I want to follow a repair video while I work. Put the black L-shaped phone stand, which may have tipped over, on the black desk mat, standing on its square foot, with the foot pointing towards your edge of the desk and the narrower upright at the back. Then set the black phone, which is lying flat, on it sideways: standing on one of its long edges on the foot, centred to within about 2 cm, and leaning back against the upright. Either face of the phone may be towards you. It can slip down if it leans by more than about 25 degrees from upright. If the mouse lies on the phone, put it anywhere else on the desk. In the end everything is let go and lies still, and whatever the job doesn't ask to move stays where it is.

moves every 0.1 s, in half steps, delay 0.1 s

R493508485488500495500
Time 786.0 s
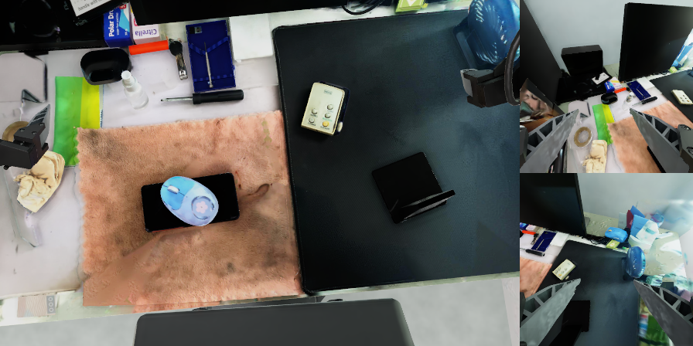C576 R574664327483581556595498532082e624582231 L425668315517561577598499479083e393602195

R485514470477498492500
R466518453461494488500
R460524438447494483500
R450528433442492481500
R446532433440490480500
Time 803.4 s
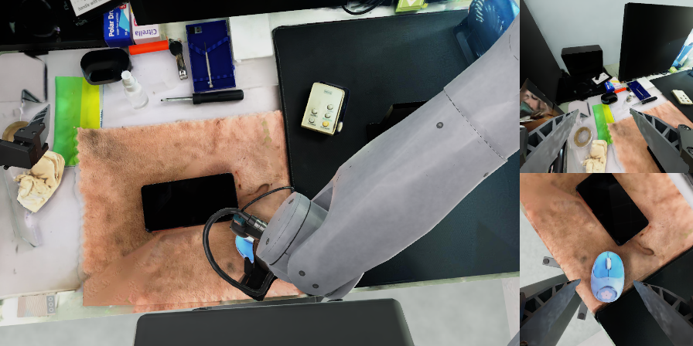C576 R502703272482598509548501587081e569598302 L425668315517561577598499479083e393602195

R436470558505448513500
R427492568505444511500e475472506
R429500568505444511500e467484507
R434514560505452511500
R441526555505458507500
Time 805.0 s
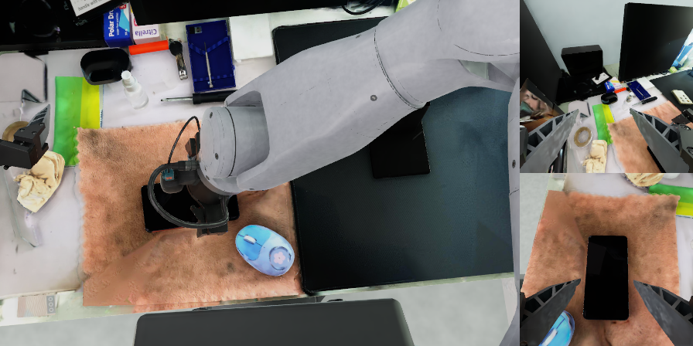C576 R476709291466594494485500599081e554594304 L425668315517561577598499479083e393602195

R496508498
hold
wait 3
R500502500
R500506500
R498508500
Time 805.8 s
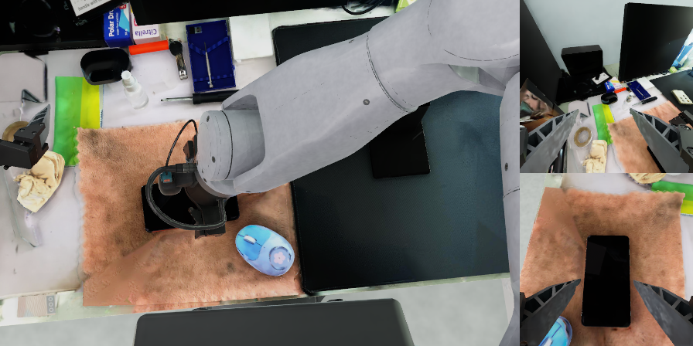C576 R475711291466594494485500599081e552596304 L425668315517561577598499479083e393602195

R498510500
R496510500
R498508500
R500504500
R500502500
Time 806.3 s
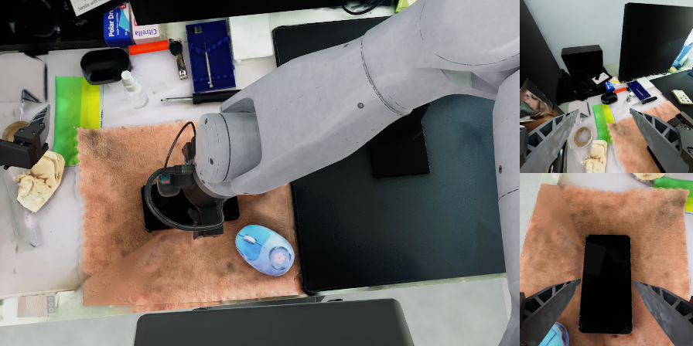C576 R475713291466594495485500599081e551597304 L425668315517561577598499479083e393602195

R500502498500500500460
R500502498500500500460
R500500500500500500460
R500500500500500500460
R500500500500500500460
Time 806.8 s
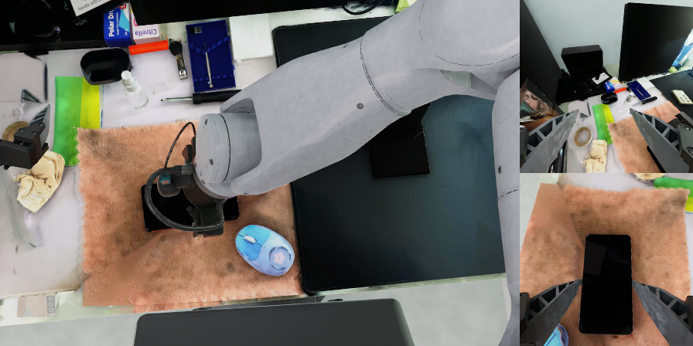C576 R475713291466594495485500599075e551597304 L425668315517561577598499479083e393602195

hold
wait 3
R500478500 L524500498494506497460
R500456500502500500490 L551500495490514495460
R512424505508498503490 L591496492485526491473e482508541
R525406508512496503490 L620498489477534486492e474500568
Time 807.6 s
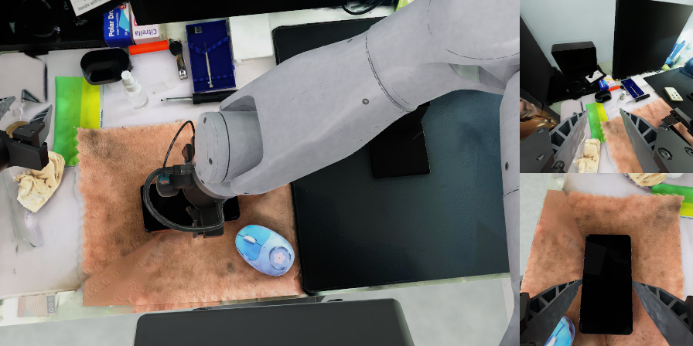C576 R475708290466594495484499599075e554593304 L433669314524565572596495472047e391601200

R565418516520494506490 L637494491475538484500
R594438523527494509490e608442480 L640496489473542485500
R625458520529494509490e626452465 L640500487471544485500
R631464518529494509490 L638500487471544485500
R635470519529494509490 L636504484473544487500
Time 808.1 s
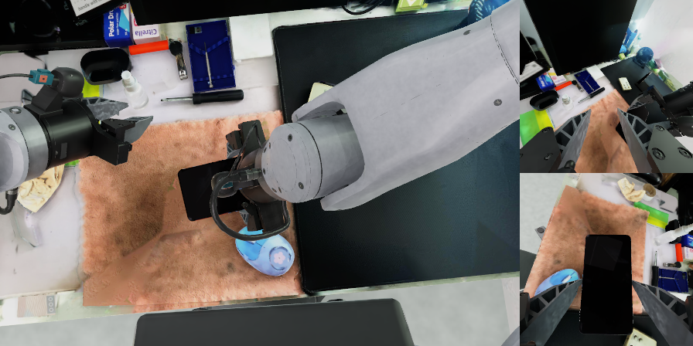C576 R496692294460591512477477595075e575579299 L468668311556572541579469447042e386591230

R633472520531494509490 L636508482473544489500
R635476521531494509490 L638508483473542487500
R634476523531496511490e606464401 L640508483473542485500
R636478525531496509490e592466398 L642510483473540485500
R634476525531498511490 L642512483475538488500e633504627
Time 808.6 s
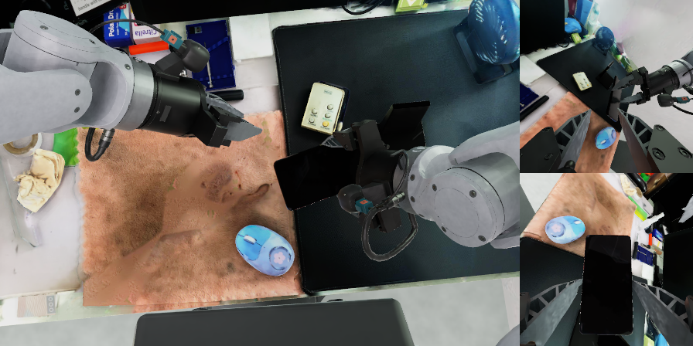C576 R528687298450580532471449581075e600568282 L503668306574568499550445434042e402579272

R624478526529498509490 L632514484479532490500e637508605
R616482525528498507490 L618520487483528492500
R583486518520498504490 L585516490487520493500
R559494512514500501490 L561512494492512495500e577508531
R525494508508498501490 L528508499e547492516
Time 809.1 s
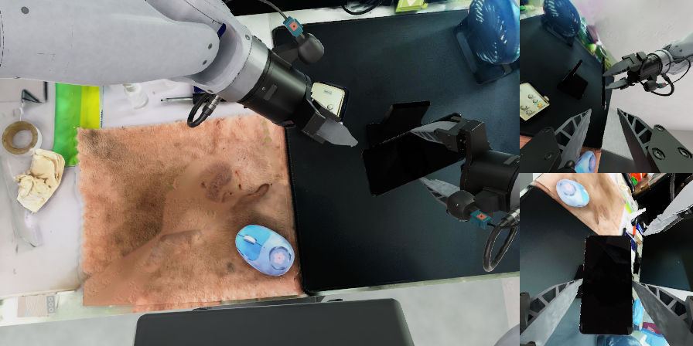C576 R555682302443568546472431566075e608562269 L531670303576558471529430435042e428583293

R510498505 L506506499
R498498502
hold
hold
L514510495
L527520490
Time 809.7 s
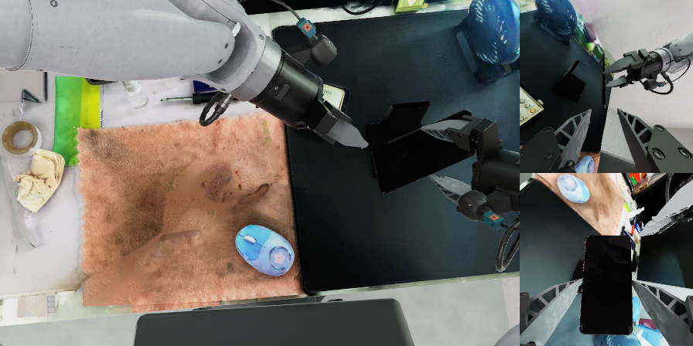C576 R557682302443567547471430565075e609562268 L533672303575558470528430435042e435582295

L544534480498500500491
L554540477498500500491e569510516
L548536476498502500487e573500515
L532534481502504502491
L521520492502500500493
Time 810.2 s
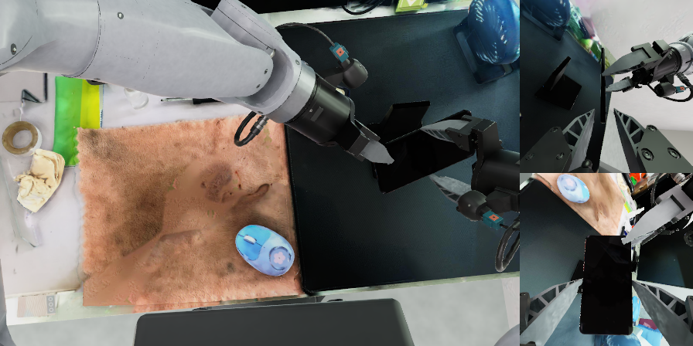C576 R557682302443567547472429565075e609562268 L544679299576558469528429435028e446585298

L515512491e538490504
L506504497500500500476e532484501
L498506498502502502477
L500502500500500500490
L502498500500500500493
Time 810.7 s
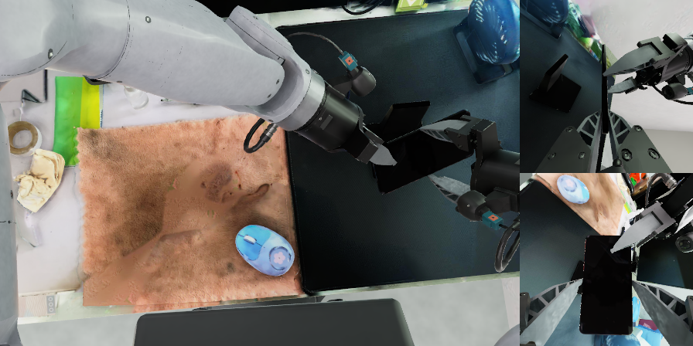C576 R556682302442567547471429565075e609562268 L546682298576558470528429435008e451584298

L502498500500500500493
L500500500500500500493
L500500500
L502498498
L502498498
hold
R502500502500500500514
R502500502500500500509
R500500502500500500507
R498498500
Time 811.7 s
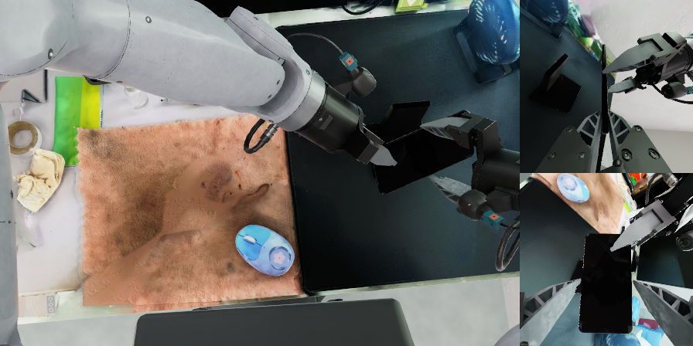C576 R557682302443567547471429565081e609561268 L546682297576558470528430435008e451584298

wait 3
R505488486
R512474475
R538470481 Le526484498
R561472496 Le534478499
R560480504 L495514508510508505493
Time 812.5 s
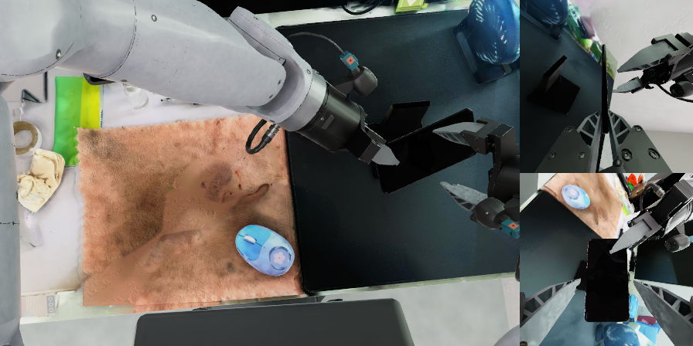C576 R561677299442566547472429565081e606557267 L547681297576557470528429435008e454583298

R546488504 L495522516518512506493
R522494502 L495532528528516507493
R510498503 L495540536535520509493e555486493
L495542538539522512493e561486492
L493544537541524512493
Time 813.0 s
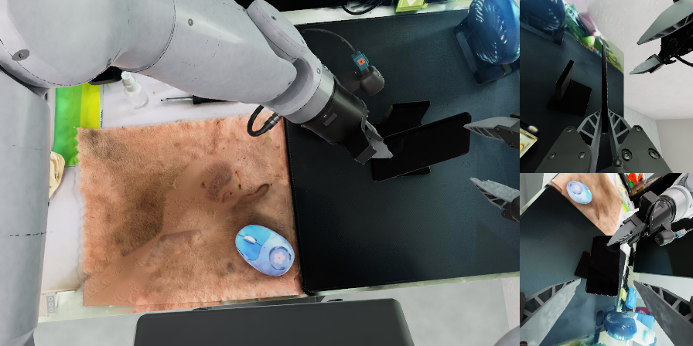C576 R568675300442567547472429565081e604553266 L546688303569568474522446418008e463580297

L495542538539522510493
L495540536537520509493
L496530526527514509493
L496520518518510506493
L497510512510506503493
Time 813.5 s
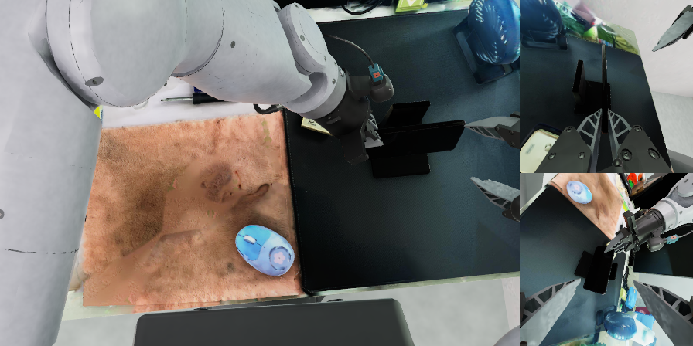C576 R569675300442567547472429565081e604553266 L545697310560579485510474404008e473580296

L497504508
L498502504
L498502504
L498502504
L498502504
L498502504
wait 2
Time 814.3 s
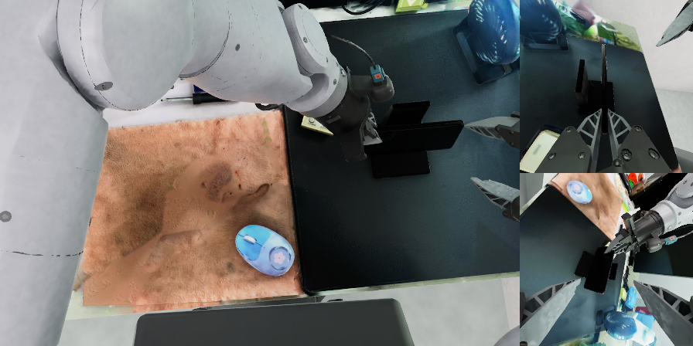C576 R569675300442567547472429565081e604553266 L545698311559580486508477403008e474580296

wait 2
L499512514
L497524528
L496524526
L497518516
L499514508
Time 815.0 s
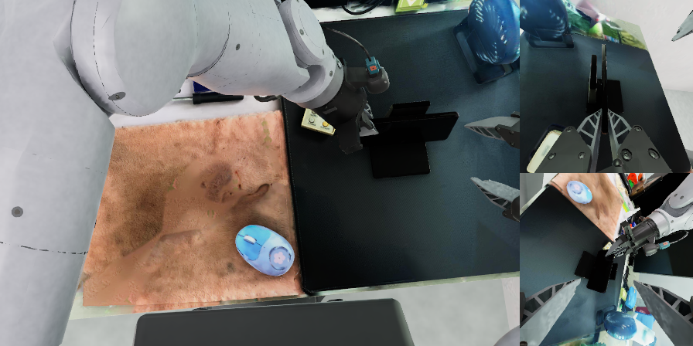C576 R569675300442567547472429565081e604553266 L544701316559580487508478403008e474585296

L499514506
L500508502e492512503
Le490506503
hold
hold
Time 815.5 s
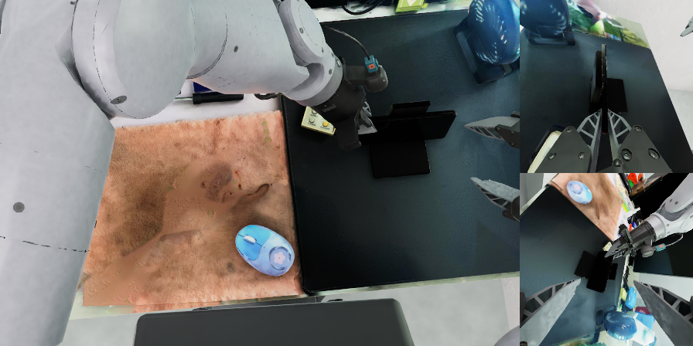C576 R569675300442567547472429565081e604553266 L544703317559580486508478403008e473587296

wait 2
L498500498500500500520
L500500498500500500520
L500500500500500500515
L500500500
hold
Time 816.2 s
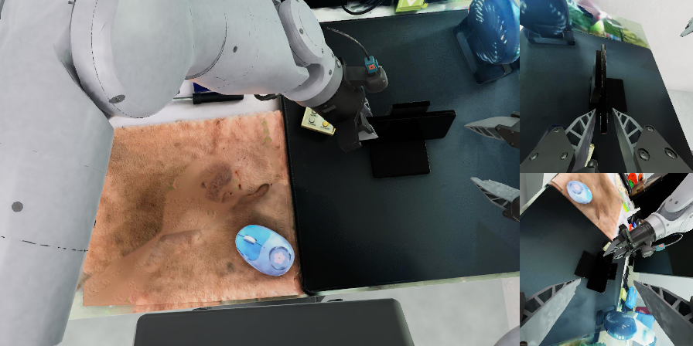C576 R569675300442567547472429565081e604553266 L544703317559580486508478403026e473587296

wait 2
L488484503
L475468506
L461444512500500500540
L451430512500500500540
L449422505502500500540
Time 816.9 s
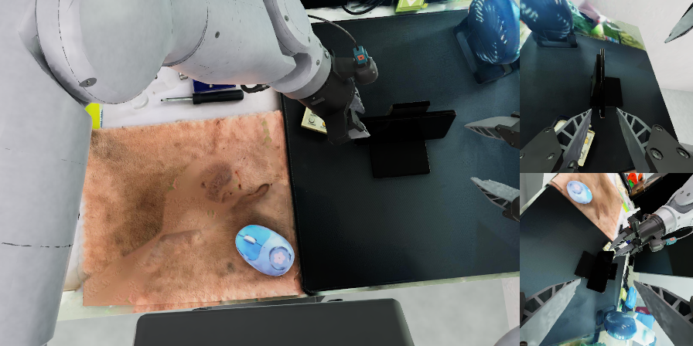C576 R569675300442567547472429565081e604553266 L539696318559580486508477403050e469580296

L454420494502500500523
L467438491500500500511
L476456494e471460489
L488478497
L496490500
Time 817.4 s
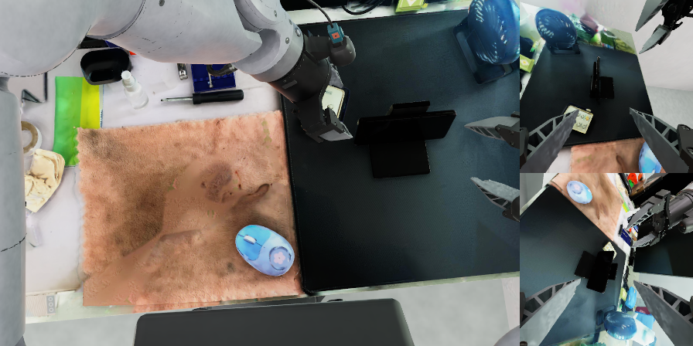C576 R569675300442567547472429565081e604553266 L530681317559580486508477403082e462566294

hold
hold
hold
hold
hold
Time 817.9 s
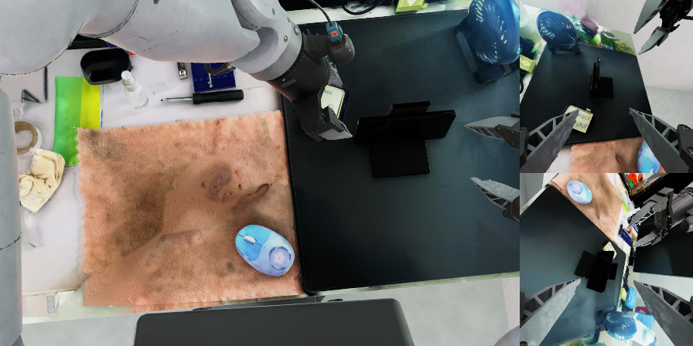C576 R569675300442567547472429565081e604553266 L530681316559580486508477403082e461565294

hold
hold
hold
hold
hold
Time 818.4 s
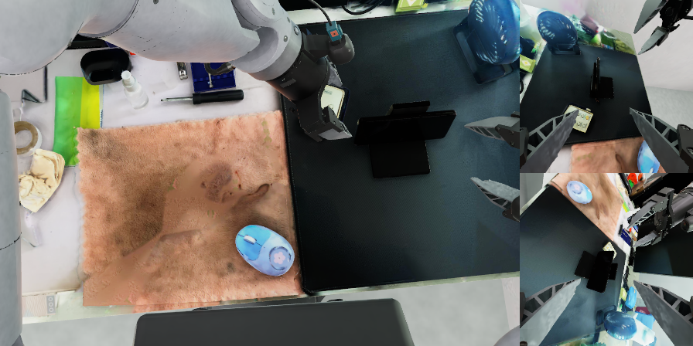C576 R569675300442567547472429565081e604553266 L530681316559580486508477403082e461565294

hold
hold
hold
hold
hold
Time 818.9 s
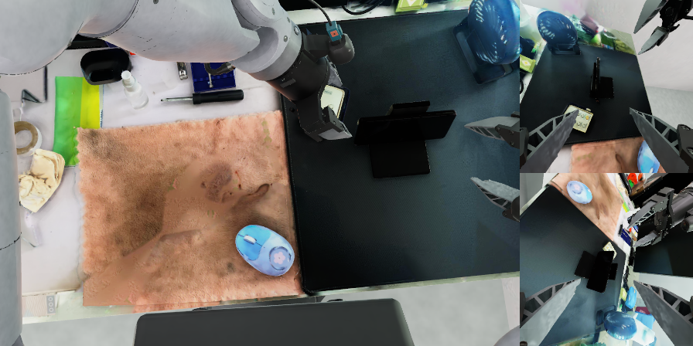C576 R569675300442567547472429565081e604553266 L530681316559580486508477403082e461565294

done
